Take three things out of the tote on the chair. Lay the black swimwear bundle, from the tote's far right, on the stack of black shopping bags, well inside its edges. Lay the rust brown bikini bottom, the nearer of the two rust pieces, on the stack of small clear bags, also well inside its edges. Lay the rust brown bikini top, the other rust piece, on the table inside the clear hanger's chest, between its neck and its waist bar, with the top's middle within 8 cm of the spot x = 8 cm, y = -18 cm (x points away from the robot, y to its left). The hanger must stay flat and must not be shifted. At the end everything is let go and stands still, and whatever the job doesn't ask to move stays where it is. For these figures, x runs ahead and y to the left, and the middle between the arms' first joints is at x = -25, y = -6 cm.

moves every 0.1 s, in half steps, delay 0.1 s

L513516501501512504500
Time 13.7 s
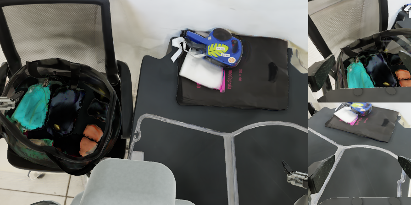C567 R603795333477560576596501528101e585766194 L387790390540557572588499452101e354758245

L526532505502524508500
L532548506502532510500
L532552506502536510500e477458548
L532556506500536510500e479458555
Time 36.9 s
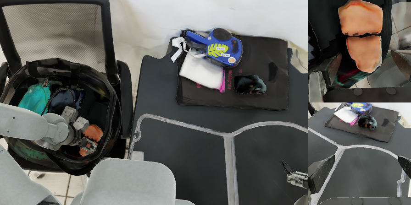C567 R603795333477560576596501528101e585766194 L435870363519598510589487455081e379717339

L502516502
L502514502
L502510500
L502508500
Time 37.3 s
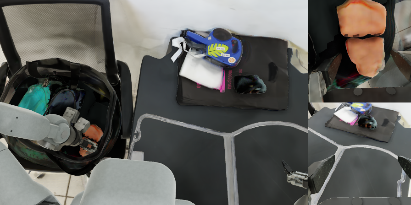C567 R603795333477560576596501528101e585766194 L435873364519598510589488455081e380720341

L502510500
L502508500500500502460
L502502498500500502460
L502500498500500500460e491506494
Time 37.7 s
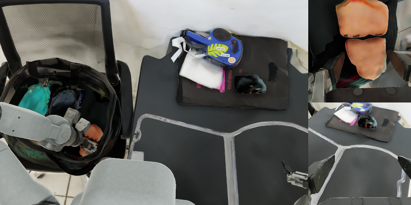C567 R603795333477560576596501528101e585766194 L435875364518598510589489455068e381721342

L502500498500500498460e488506492
L502500498500500498460
L502500498498500498460
hold
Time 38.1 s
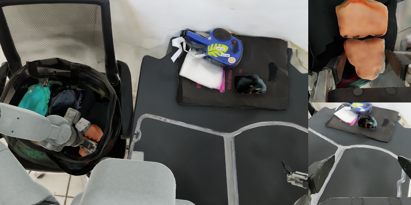C567 R603795333477560576596501528101e585766194 L436875364518598510588488455065e380722341

hold
hold
hold
L498476498
L494452499
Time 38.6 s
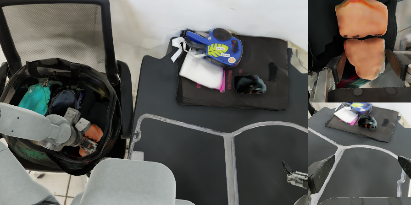C567 R603795333477560576596501528101e585766194 L436873363518598509588487455065e379719339

L487422507
L485402507
L486388513
L489382515e464434414
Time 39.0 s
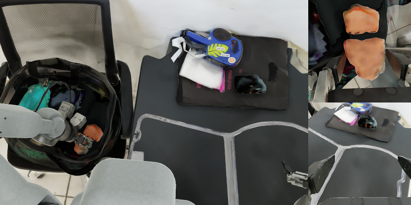C567 R603795333477560576596501528101e585766194 L433859363518598508588487455065e375710331

L490378519e474432414
L490378520
L490378522
L490380522e526414429
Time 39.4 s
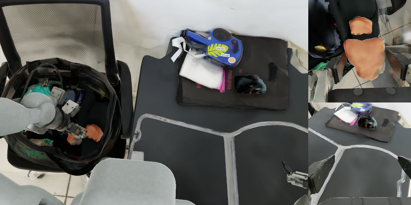C567 R603795333477560576596501528101e585766194 L431835365519598508588487455065e371696315

L506392529e550410455
L511406534505500503490
L530432537504498501490
L543450542505498497490e568448512
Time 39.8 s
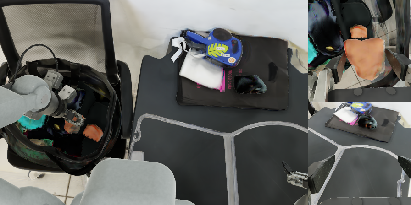C567 R603795333477560576596501528101e585766194 L434816369519598508589486456065e378682307

L554474542e583450534
L554490542504500499490
L557498539
L559500539504500497490e568482543
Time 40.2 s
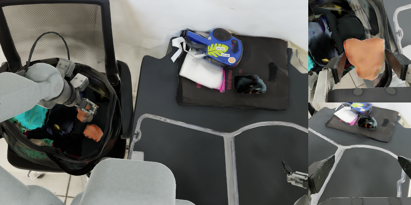C567 R603795333477560576596501528101e585766194 L445811376522597511588485456065e391675313

L561500540e576482543
L557504537502500500490
L561504540504500497490
L563504540
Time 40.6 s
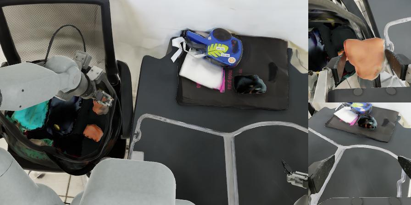C567 R603795333477560576596501528101e585766194 L458811383524596512588483456065e402674321

L561502538502500498490
L561502540504500497490
L564502542504498497490
L563502538504500497490
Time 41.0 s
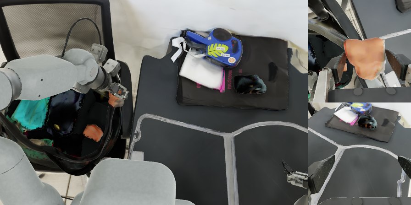C567 R603795333477560576596501528101e585766194 L471812390526596513588481457065e410676328

L563502540504500497490e514528538
L564504542503498495490e505538542
L567504539501498494490
L565506538501500496490
